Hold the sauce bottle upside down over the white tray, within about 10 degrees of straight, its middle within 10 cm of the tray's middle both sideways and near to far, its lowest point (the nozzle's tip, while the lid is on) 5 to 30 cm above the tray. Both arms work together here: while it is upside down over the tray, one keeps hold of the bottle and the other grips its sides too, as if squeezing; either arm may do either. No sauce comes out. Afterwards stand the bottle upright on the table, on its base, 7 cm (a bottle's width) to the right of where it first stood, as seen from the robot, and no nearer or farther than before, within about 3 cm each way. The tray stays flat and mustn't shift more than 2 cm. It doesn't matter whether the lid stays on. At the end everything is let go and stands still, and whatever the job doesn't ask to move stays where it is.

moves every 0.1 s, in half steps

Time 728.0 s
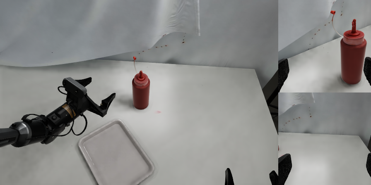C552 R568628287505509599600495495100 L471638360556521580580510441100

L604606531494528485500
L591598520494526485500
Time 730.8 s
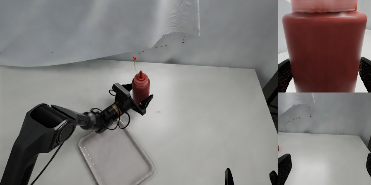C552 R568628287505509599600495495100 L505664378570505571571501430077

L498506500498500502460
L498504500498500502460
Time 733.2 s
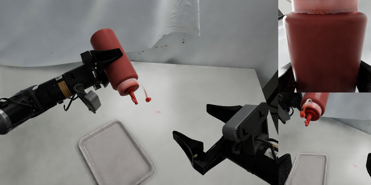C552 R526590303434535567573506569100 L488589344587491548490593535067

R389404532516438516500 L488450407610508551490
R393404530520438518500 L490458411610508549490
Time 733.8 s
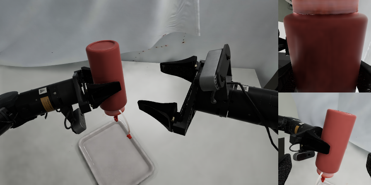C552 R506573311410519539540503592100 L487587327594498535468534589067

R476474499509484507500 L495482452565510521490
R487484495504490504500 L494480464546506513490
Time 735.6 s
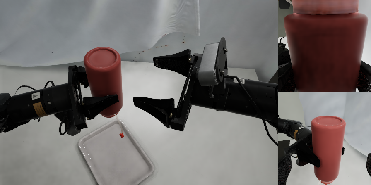C552 R503570311407514533533501594100 L487585321596499529471501596067

R473504511498500500500
R440508525
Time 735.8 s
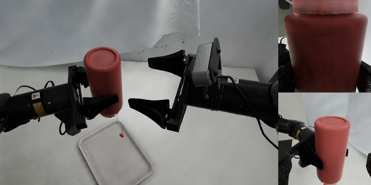C552 R500570311406514530531501595100 L487585321596499529471501596067

R414510539496506502500
R408514546496508500500
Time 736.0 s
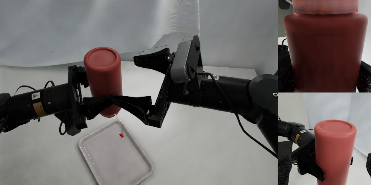C552 R492571313406514530530502595100 L487585321596499529471501596067

R415516547498508500500
R442512536500506498500
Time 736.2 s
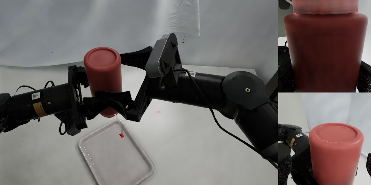C552 R484573316406514530531503595100 L487585321596499529471501596067

R463508528500506498500
R484502518
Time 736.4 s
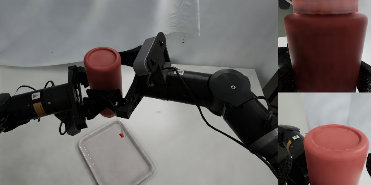C552 R481574318406514530531503595100 L487585321596499529471501596067

R495500513
R503500510502504500460
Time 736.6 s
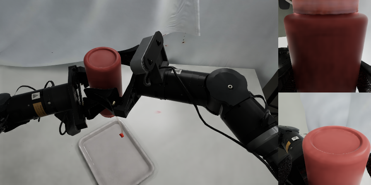C552 R480573318406515531531504595092 L487585321596499529471501596067

R505500508502504500460
R505500508502504500460
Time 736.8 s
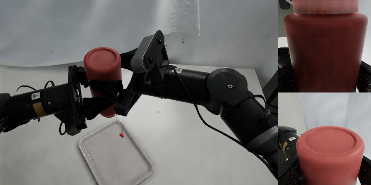C552 R481573319406514532533503594069 L487585320596498528472500596067

R502500502500502500460
R502502500500502500460
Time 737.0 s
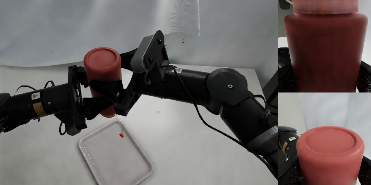C552 R481573319406514532533503594068 L487585320596498528472500596067

R500502500500502500460
hold
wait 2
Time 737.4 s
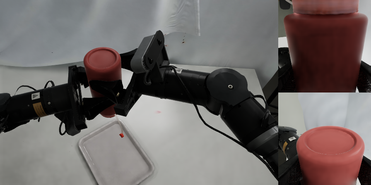C552 R481573319406514532533503594068 L487585320596498528472500596067

hold
hold
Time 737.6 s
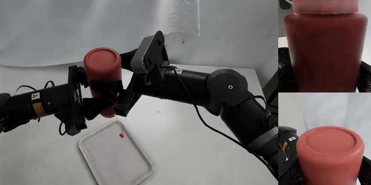C552 R481573319407514533533503594068 L487585320596498528472500596067

hold
hold
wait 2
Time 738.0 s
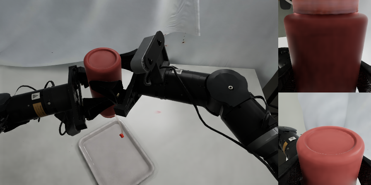C552 R481573319407514533533503594068 L487585320596499528472500596067

R500500502500500500532
R500500502500500500532
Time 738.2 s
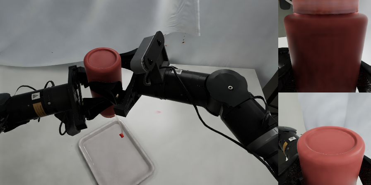C552 R481573319407514533534503594072 L487585320596499528472500596067

R500500502500500500526
R502500500500498500506 L501498494
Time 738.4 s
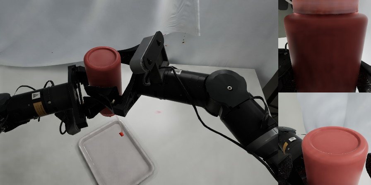C552 R481573319407514533534503594098 L486586321595499530470501595067

L501498492
L501498494
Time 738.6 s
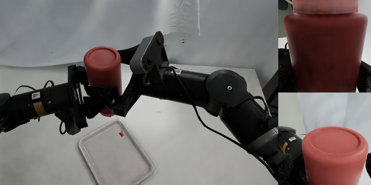C552 R481573319407514533534503594098 L486586321595499530470501595067

L501498494
R515498492 L501498494
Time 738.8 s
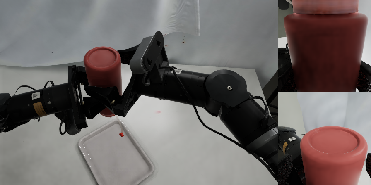C552 R481573319407514533534503594098 L487585321596499530470501596067

R529496489
R568490475
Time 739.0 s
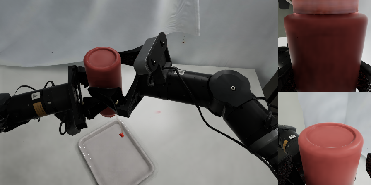C552 R483574319407515533534504594098 L487585321596499529471501596067

R598478459
R618466439504500502500 L501496506491498495490
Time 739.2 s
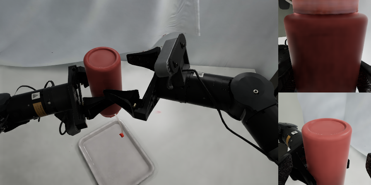C552 R492572316407515533534504594098 L487585321596499529471501596067

R622458423508502501500 L501494512483498490490
R598458403514504500500 L501488530459494478490
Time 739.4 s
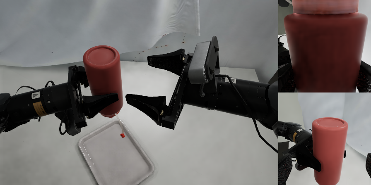C552 R500570312407514534535502594098 L487585321596498529471504596067

R577458389518504502500 L503482546440492468490
R544470407516504502500 L507480564421490458490
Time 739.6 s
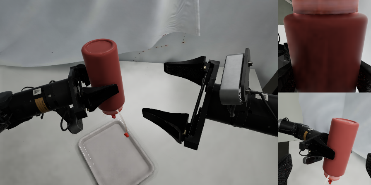C552 R508565301407511536536496593098 L487583326594494533470526592067

R527478429512504501500 L510480573408490451490
R512490463506502501500 L513486579402494446490
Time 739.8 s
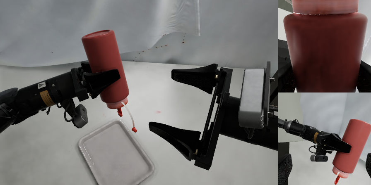C552 R510564296408509537536493593098 L487582330593491537471546584067

R506496485 L515490581400494444490
R504502496 L519498580401498442490
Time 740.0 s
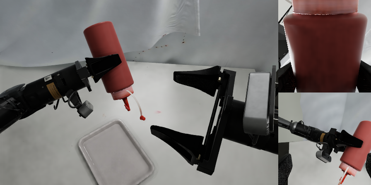C552 R510563294408509537537492593098 L488582339589487544481577561067

L525504580401498440490
L531516579403500440490
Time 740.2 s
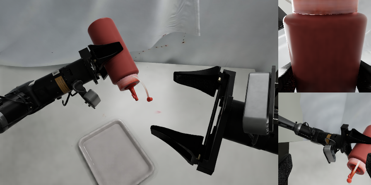C552 R510564294408509538537493593098 L490583346586485549495593537067

L535522579405502440490
L540534576405504440490
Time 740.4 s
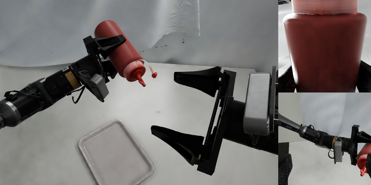C552 R511564294408509538537493593098 L492586354583485555511599510067

L548544575405504438490
L558558572407506438490
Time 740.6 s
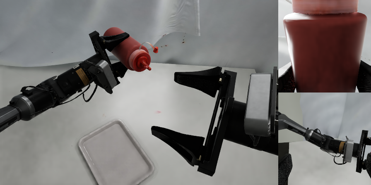C552 R511563294408509538537493593098 L496592361580487559528594482067

L564570570407506440490
L573590563407506440490
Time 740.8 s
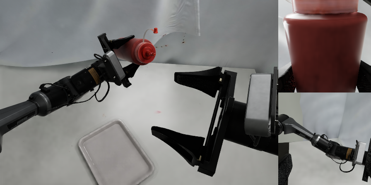C552 R511563294408509538537493593098 L501600367577490563544580458067

L581604558407504440490
L586620547414504445490
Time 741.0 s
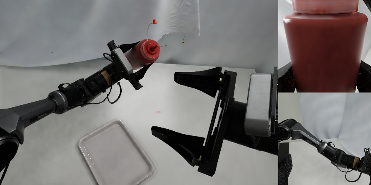C552 R511563294408509538537493593098 L507611373575496566556557440067

L586628537420502448490
L581636524433502455490
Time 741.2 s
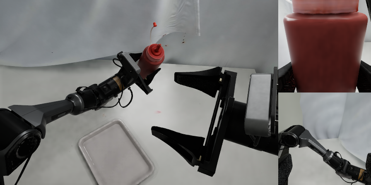C552 R511563294408509538537493593098 L513624376574502568563534430067

L576638514442502462490
L561634502457502470490
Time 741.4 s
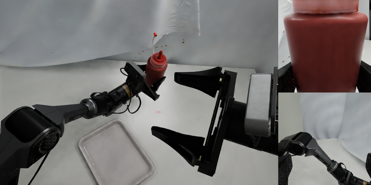C552 R511563294408509538537493593098 L518640378573508568567514427067

L548628495469502475490
L531600489488502481490
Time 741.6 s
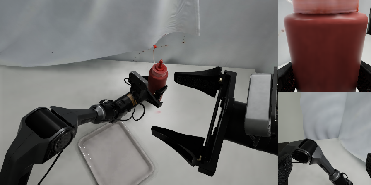C552 R511563294408509538537493593098 L520654377572512568569503427067

L521574488501502488490
L515542488507504491490
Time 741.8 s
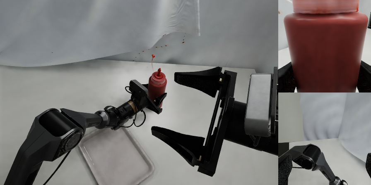C552 R511563294408509538537493593098 L520662377571514569569499428067

L515520490511506493490
L517510490512506497490
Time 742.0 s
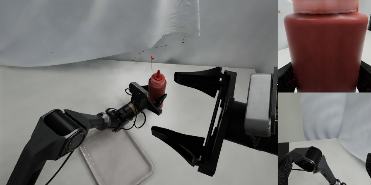C552 R511563294408509538537493593098 L521664377571510569570499428067

L515516488508506499490
L513516487504506502490
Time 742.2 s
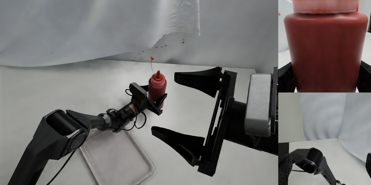C552 R511563294408509538537493593098 L521664378572506569569500428067

L511514487502506504490
L510514485500506504534
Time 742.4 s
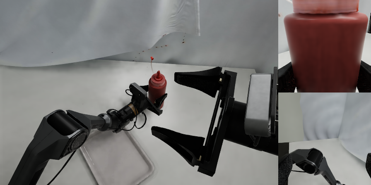C552 R511563294408509538537493593098 L521664378572506569569500428067

L510514485500506504534
L510514485500506504528
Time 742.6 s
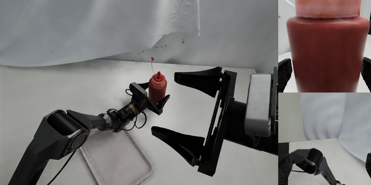C552 R511563294408509538537493593098 L521663378572504569569500428095

L510518485499506506508
L508520485497504506500
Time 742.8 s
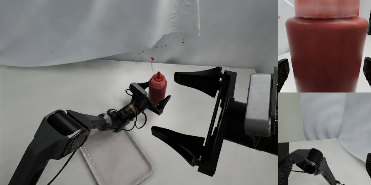C552 R511563294408509538537493593098 L522663377572504569569500428099

L507518487499504506500
L505516489498502504500
